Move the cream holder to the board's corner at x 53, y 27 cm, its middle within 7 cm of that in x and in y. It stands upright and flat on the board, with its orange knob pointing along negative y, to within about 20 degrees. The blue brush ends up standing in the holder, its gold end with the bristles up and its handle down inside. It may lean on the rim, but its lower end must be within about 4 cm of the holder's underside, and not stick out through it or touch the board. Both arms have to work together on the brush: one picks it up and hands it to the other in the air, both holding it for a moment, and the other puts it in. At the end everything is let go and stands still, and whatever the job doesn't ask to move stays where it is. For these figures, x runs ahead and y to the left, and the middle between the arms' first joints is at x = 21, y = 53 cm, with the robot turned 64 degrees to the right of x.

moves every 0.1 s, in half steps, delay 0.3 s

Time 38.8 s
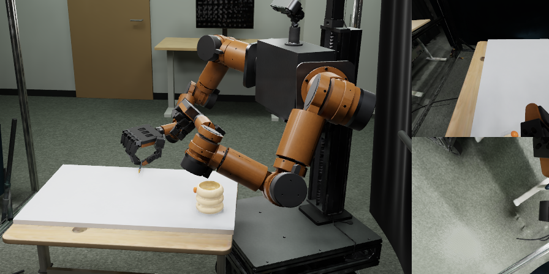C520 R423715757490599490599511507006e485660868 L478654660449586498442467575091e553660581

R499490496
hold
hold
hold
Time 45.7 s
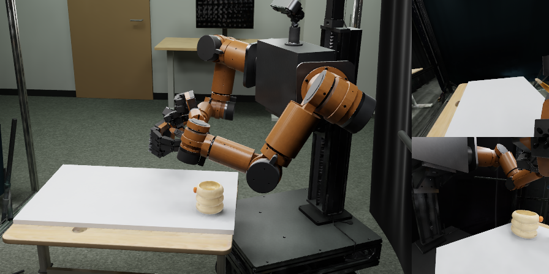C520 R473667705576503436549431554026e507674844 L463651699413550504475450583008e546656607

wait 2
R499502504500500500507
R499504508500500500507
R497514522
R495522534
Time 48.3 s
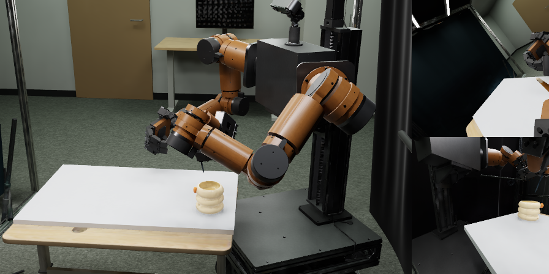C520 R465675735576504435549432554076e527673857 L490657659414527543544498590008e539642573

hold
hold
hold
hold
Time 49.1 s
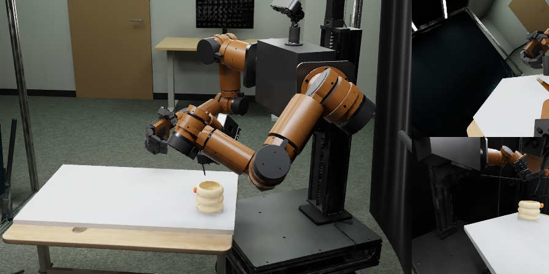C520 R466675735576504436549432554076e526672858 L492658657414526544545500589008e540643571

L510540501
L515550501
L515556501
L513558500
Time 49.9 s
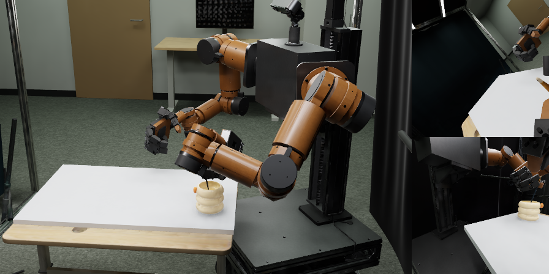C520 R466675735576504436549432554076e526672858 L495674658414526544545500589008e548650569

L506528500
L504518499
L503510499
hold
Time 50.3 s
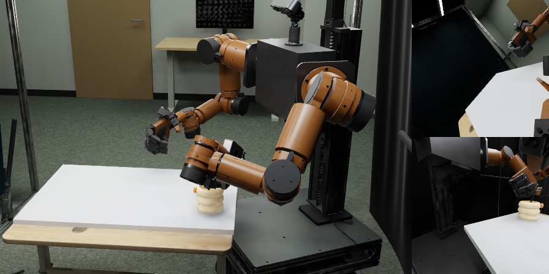C520 R466675735576504436549432554076e526672858 L497682658414526544545500589008e552653569

hold
hold
hold
L500500500502500501507
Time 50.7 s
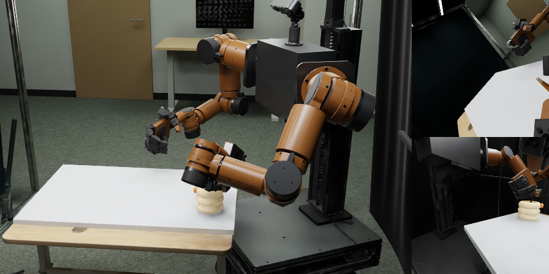C520 R466675735576504436549432554076e526672858 L497684658414526544545500589008e553654569

L500500500502500501507
hold
hold
hold
hold
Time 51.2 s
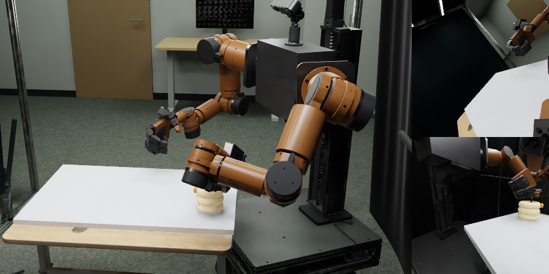C520 R466675735576504436549432554076e526672858 L497684658414526544545500589016e553654569

hold
L500500500500500500516
L500500500500500500516
L500500500500500500505
hold
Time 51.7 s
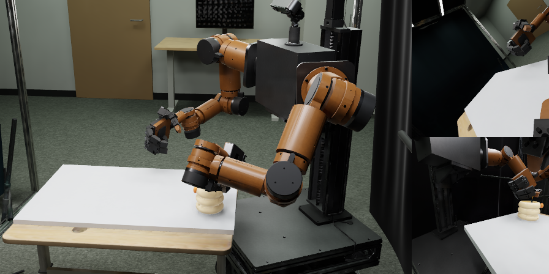C520 R466675735576504436549432554076e526672858 L497684658414526544545500589021e553654569

hold
hold
hold
hold
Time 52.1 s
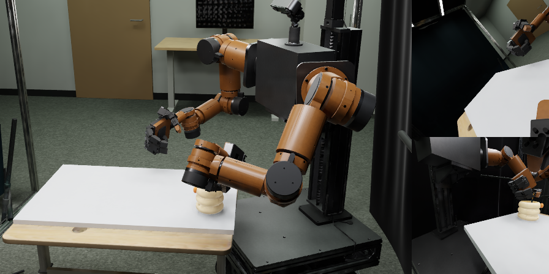C520 R466675735576504436549432554076e526672858 L497684658414526544545500589031e553654568

L505494498
L508488494
L516478491
L522470486
L526462475500500500505
L528454467500500500505
L528448455500500500512
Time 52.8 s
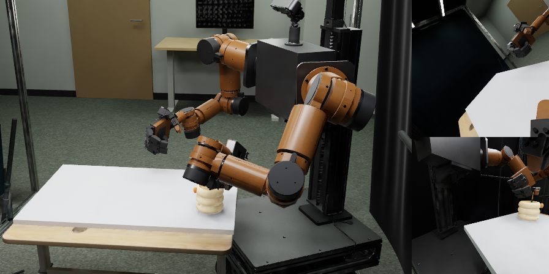C520 R466675735576504436549432554076e526672858 L500680656414526544545500589031e554653566

L528444444500500500511
L526448443499500502517
L523454447499500502513
L515470463
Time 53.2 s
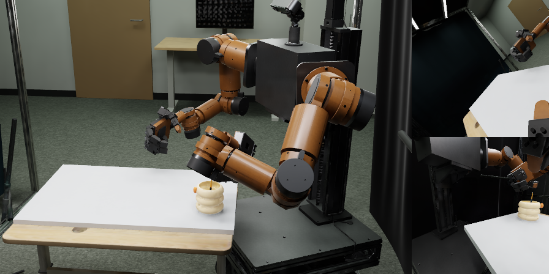C520 R466675735576504436549432554076e526672858 L506670648414526544545499589046e556650559

L508482477
L504490489
L501498496
hold
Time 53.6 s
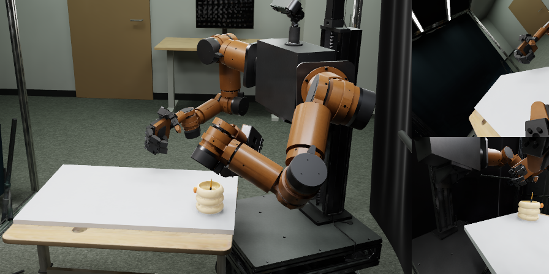C520 R466675735576504436549432554076e526672858 L510661639414526544545499589062e558646550

hold
hold
hold
hold
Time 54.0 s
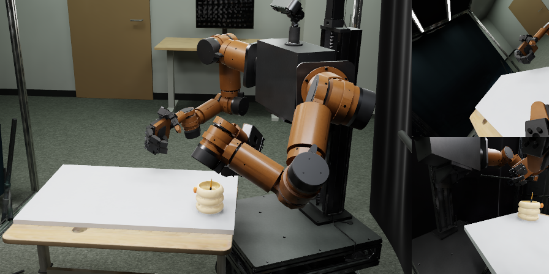C520 R466675735576504436549432554076e526672858 L511661638414526544545499589062e559645549

hold
hold
hold
hold
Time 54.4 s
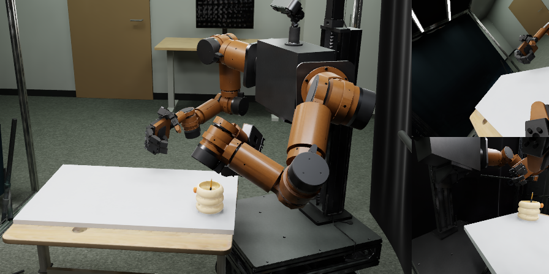C520 R466675735576504436549432554076e526672858 L511661638414526544545499589062e559645549

hold
hold
hold
hold
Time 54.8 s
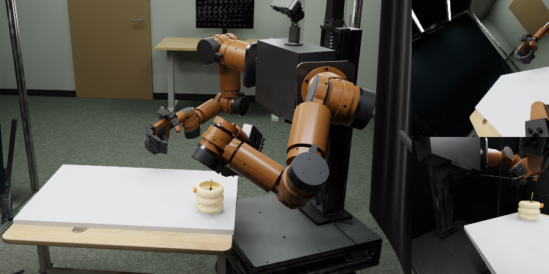C520 R466675735576504436549432554076e526672858 L511661638414526544545499589062e559645549

done
